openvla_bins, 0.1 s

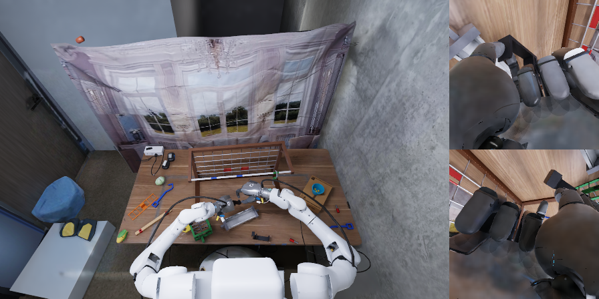R 93 291 1259, -26 60 76, 56 73 -39, 19, tips -47 -152 229, -46 -179 230, -17 -147 130, 6 -146 128, 25 -145 122. L 3 368 1282, -27 28 92, 76 -53 39, 4, tips -71 158 214, -73 169 215, -37 148 124, -17 150 124, 3 154 118. Camera 1346, -3 -63 -77

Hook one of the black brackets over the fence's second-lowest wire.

134 129 127 139 123 121 58 128 128 128 128 128 128 128 128 128 128 128 128 128 128 128 131 123 132 125 128 115 0 128 128 128 128 128 128 128 128 128 128 128 128 128 128 128
